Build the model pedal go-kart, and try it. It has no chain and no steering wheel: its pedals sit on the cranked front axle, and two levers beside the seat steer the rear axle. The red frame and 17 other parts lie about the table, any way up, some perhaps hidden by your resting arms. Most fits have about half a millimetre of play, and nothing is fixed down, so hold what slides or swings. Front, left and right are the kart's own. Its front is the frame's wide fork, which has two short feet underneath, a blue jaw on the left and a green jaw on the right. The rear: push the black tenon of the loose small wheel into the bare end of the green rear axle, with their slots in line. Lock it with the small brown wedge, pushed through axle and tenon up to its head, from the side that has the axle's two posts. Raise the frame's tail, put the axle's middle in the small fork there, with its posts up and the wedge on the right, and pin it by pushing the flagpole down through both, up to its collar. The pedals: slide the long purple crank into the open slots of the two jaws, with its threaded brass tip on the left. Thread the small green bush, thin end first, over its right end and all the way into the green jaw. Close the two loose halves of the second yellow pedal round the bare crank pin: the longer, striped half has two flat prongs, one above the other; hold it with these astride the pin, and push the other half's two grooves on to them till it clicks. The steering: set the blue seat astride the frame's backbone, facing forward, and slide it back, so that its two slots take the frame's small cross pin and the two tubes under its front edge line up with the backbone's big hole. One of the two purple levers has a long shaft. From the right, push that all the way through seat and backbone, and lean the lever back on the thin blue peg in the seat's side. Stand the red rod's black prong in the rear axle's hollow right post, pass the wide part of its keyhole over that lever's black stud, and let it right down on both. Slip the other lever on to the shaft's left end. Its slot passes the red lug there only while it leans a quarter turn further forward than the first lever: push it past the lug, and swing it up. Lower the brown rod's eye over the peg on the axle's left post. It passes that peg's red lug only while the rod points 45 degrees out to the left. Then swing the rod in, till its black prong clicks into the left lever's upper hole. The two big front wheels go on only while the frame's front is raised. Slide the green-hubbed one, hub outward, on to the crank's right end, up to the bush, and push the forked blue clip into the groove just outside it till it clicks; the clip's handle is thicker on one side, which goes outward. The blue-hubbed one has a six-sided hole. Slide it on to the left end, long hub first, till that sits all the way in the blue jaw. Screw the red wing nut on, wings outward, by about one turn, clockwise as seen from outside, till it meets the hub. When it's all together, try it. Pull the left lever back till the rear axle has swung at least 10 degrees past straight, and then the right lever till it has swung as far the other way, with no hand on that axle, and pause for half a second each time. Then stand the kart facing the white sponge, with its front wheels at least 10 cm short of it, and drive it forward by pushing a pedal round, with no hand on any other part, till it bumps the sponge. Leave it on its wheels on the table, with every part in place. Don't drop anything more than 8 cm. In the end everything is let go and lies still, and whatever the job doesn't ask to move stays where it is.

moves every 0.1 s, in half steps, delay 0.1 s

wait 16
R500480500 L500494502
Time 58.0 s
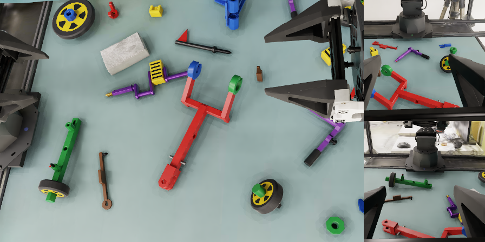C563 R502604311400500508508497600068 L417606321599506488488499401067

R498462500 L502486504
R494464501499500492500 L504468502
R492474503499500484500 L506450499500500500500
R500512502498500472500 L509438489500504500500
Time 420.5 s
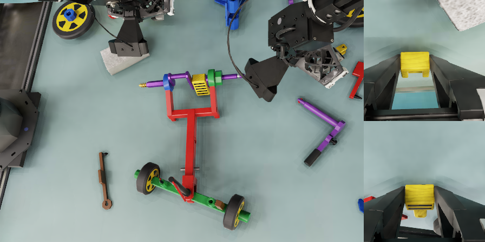C563 R532676350543588522456499590027 L438674399508589545402500517027

R500500500500498500490 L498502500500500500489
R500500500500500498490 L498500498500500500489
hold
hold
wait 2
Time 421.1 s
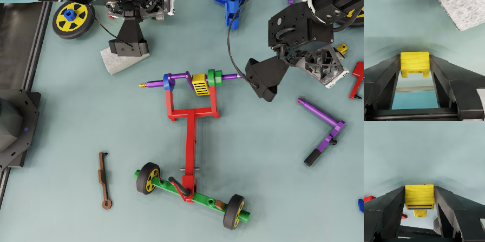C563 R533676350543587522456499590027 L438674400509589545402501518027

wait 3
L498482500
L500464500
L517444487
L537434469500496498490
L541444466
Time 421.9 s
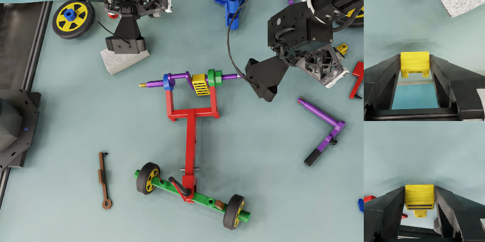C563 R533676350544587522456500590027 L438670399506589545401499516027

L550454450
L551460443501498494490
L559458437501496494490
L546466454
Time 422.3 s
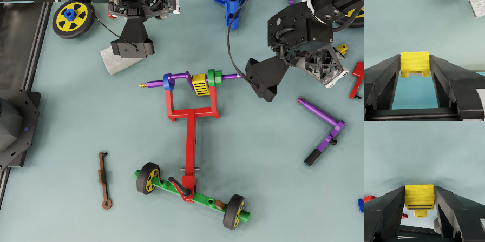C563 R533676350544587522456500590027 L444664390505589545401499514027

L542470450500498496490
L537472445498496498490
L544472432498496498490
L537480445
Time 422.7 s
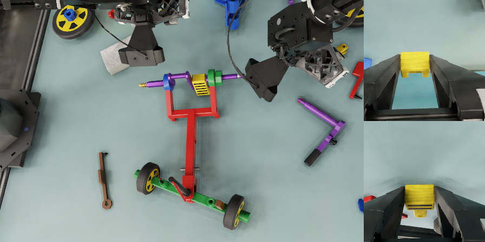C563 R533676350544587522456500590027 L450660382505589545401500511027

L533482443498498500490
L531480439
L536476427498496500490
L529482441
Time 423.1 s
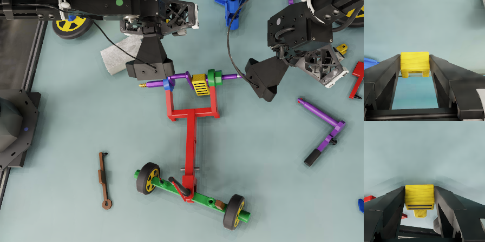C563 R532676350544587522456500590027 L455657372504590544400500509027

L527482439500498498490
L524480434
L525476422498496500490
L523482438
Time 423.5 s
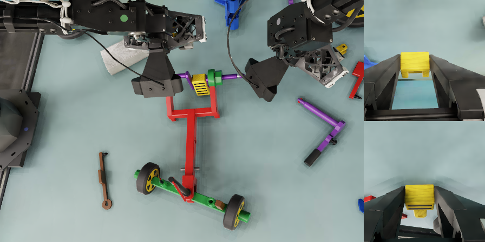C563 R532676350544587522456500590027 L458654361503590544400500506027

L517482438
L514478435498498498490
L517474420498496498490
L515482437
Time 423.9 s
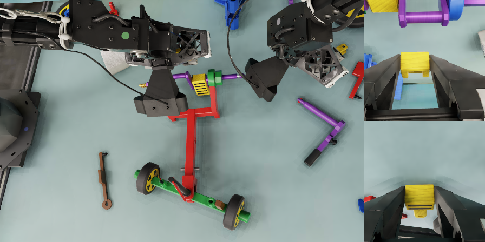C563 R532676350544587522456500590027 L460651350502590543400500504027

L510482433
L504482429498498500490
L503480423
L494494426
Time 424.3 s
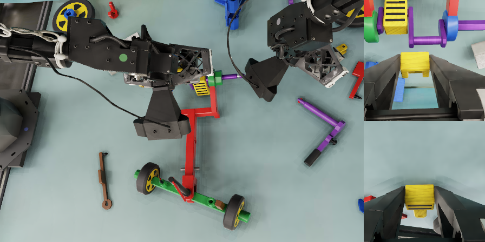C563 R532676350544587522456499590027 L461649339500591542400499503027

L485508437498502500490
L479518464
L477520484
R500484500 L485506493
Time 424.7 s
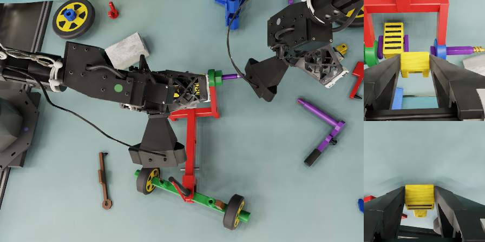C563 R532676350544587522456499590027 L458652330499591542400498503027

R502470500 L496492494
R488454503502512502490 L500488496
R472446506506524505490 L500486496
R461452509509534507490 L500486496
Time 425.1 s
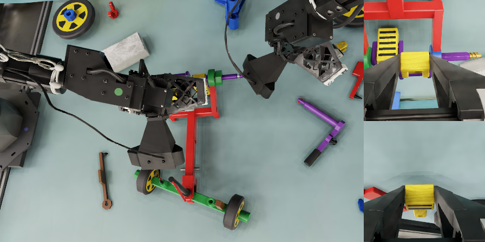C563 R531672350544588520460499591027 L457654330499591542400497503027

R455460510509540509490 L500486496
R453468510507544509490 L502486496
R453474510505546508490 L502486496
R451476512505546508490 L502490498
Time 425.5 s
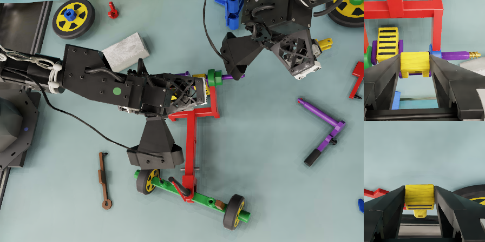C563 R523665351543589514482493598027 L457653330499591542400498503027

R451474514505548508490 L500490498
R451474512503548508490 L500490498
R449472512503548508490 L500492496
R449472512501548506490 L500494496
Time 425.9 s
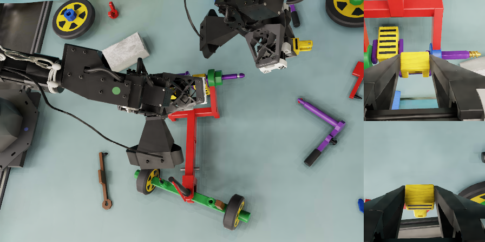C563 R513662351541591504510491599027 L457653330500591541400498503027

R447470513501548506490 L500494498
R447470513499546506490 L502494498
R445472513499546508490 L502496498
R445474515497548508490
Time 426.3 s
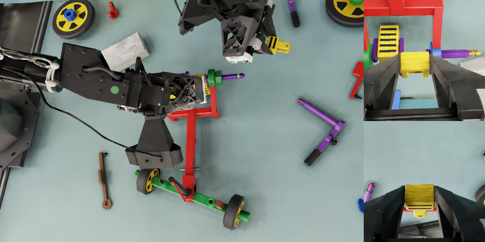C563 R503659352538592493538492592027 L457652330500591541400499503027

R445474515497548506490
R443476515495548506490
R445478515495546506490
R445482517494546504490
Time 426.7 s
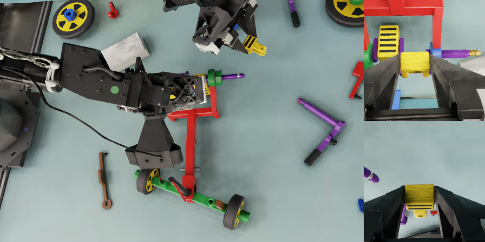C563 R493656353531593480562496578027 L457652330500591541400499503027

R443482517492546505490
R443486517490546505490
R443488519490546505490
R444492521490546503490
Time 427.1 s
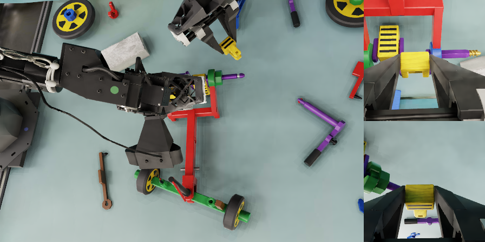C563 R482656354523592468581500558027 L457652330500591541400499503027

R444496521490546503490
R446498521488544503490
R448500523488544501490
R448502525486544501490
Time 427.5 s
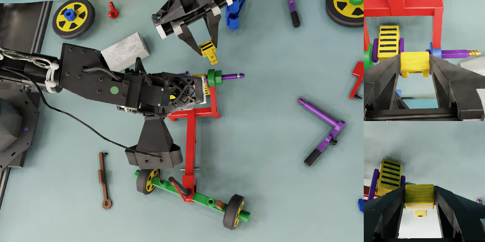C563 R472659356513589457594503534027 L457652330500591541400499503027

R452502524486542501490
R470492521492528503490
R473490518492526501490
R469488517490526501490
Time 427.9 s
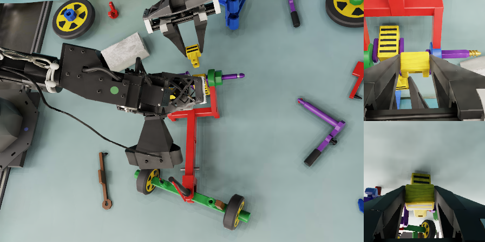C563 R464662358504585448599502512027 L457652330500591541400499503027

R475488516490524501490
R483484508492518503490
R486480503494516503490
R486480499496514502490
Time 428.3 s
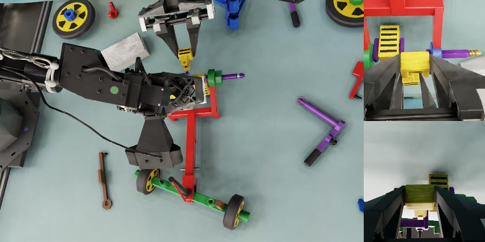C563 R460664357499582443600501500027 L457652330500591541400499503027

R490482501498510502490
R494480501500506504490
R498480496
R499478490
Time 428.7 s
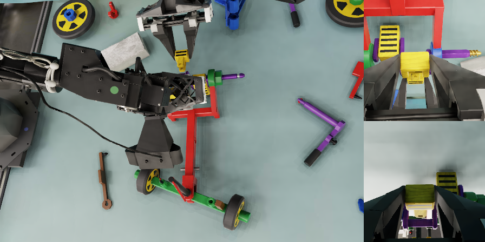C563 R458664357496581442600501495027 L457652330500591541400499503027

R501472490
R499466494
R498460496
R498460500
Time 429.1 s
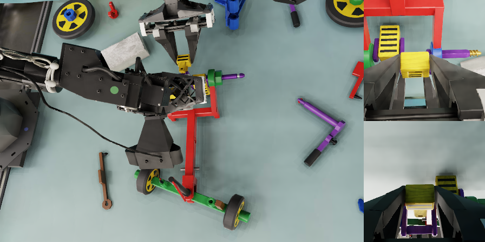C563 R459666355497581441600499494027 L457652330500591541400499503027

R498460502503500506490
R498462500
R498462500
R498462502
R498462502
R498462502
R498462502
R498462502
R498470500
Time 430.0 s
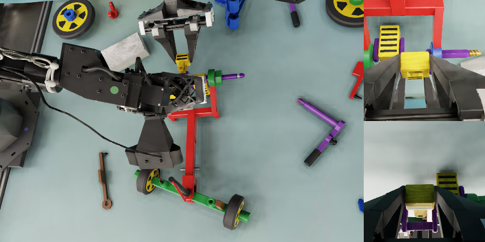C563 R458665355496581441600500494027 L457652330500591541400499503027

R500474502
R500476500
R500476500
R500476500
R500476500
R498476502
R500480500
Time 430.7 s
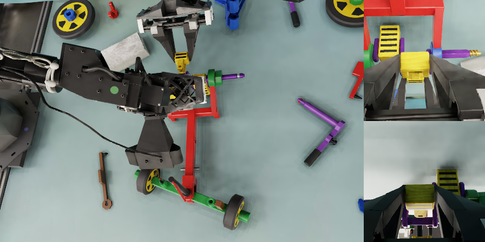C563 R458663355495581442600501494027 L457652330500591541400499503027

R500490502
R500492500
R500494502
R500494500
R500494502
R500494502
R500494502
R500494502
R500494502
R500494502
R500494502
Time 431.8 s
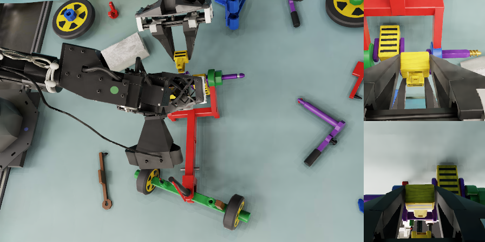C563 R458662355495581442600502494027 L457652330500591541400499503027

hold
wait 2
R500500498
R499500494
R499500490500498498490
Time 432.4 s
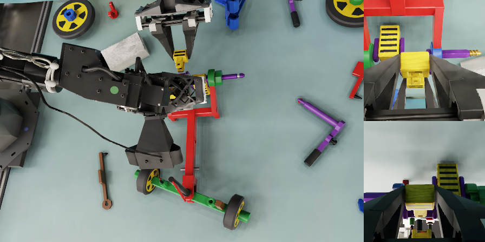C563 R458661355495581442600502494027 L457652330500591541400499503027

R499500486
R497504484
R497502484498498498490
R499502488
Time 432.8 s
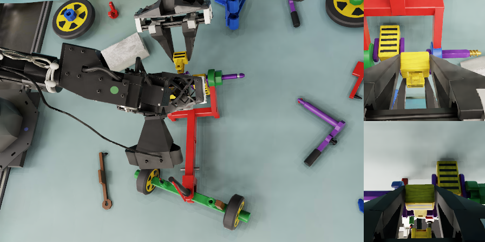C563 R458661354496581441600501494027 L457652330500591541400499503027

R499504492
R499504494
R499504494
R499504494
R499502494
R499502494
R500502496
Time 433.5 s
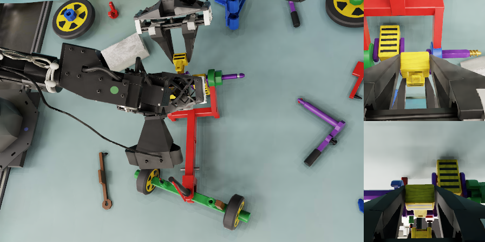C563 R458661353496581441600501495027 L457652330500591541400499503027

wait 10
R500502498
R500502496
R499500494
R499498492
R499498492
R501496492
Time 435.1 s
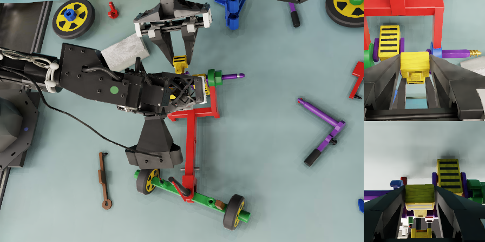C563 R458662352497580441600500495027 L457652330500591541400499503027

R499494492
R499494492
R499494490
R499494488
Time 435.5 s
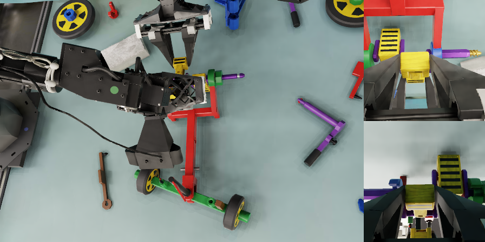C563 R458662351497580441600500495027 L457652330500591541400499503027

R499496486
R499496486
R499496486
R499494486
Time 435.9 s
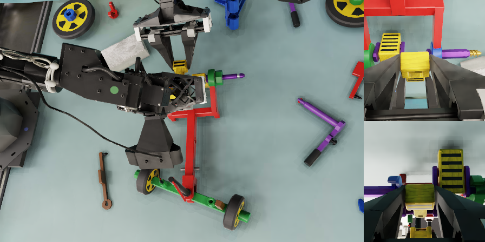C563 R458661349497580441600500495027 L457652330500591541400499503027

R499494486
R499494488
R499496492
R502496496
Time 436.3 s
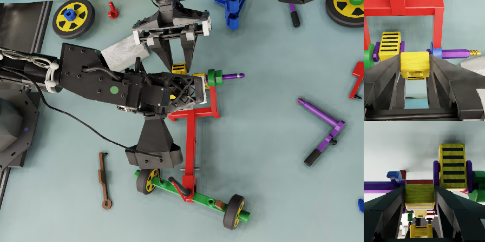C563 R458661347497580441600501495027 L457652330500591541400499503027

R502496498
hold
hold
hold
hold
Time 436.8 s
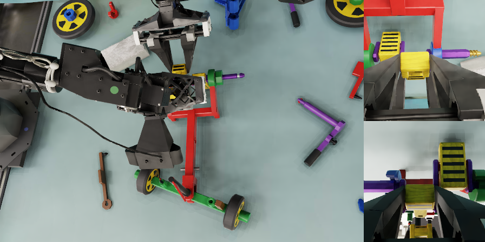C563 R458661347497580441600501495027 L457652330500591541400499503027

hold
hold
hold
hold
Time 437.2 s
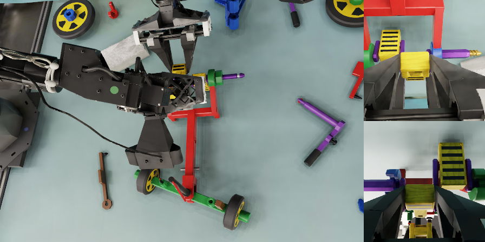C563 R458661347497580441600501495027 L457652330500591541400499503027

hold
R498502500 L498506502498500500490
L497510506494500501490
L497514508494500501490
R498504500 L495516512494500501490
R498504500 L495516516494500501490
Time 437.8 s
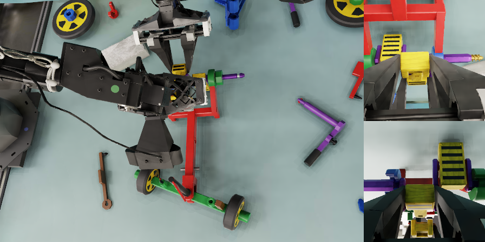C563 R458660346497580441600501495027 L457653329501592539400500504027

R498504500 L495514514492500501490
L495514512492500501490
L495514512492500501490
L495512510
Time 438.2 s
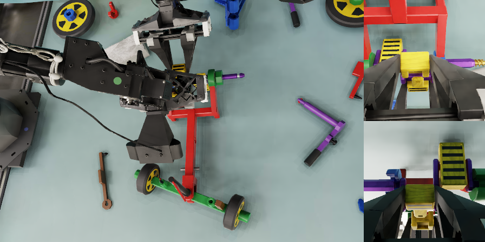C563 R458661346496580441600501495027 L457656331502594534400500505027

L495508512
L495504512
L493504513
L493504515
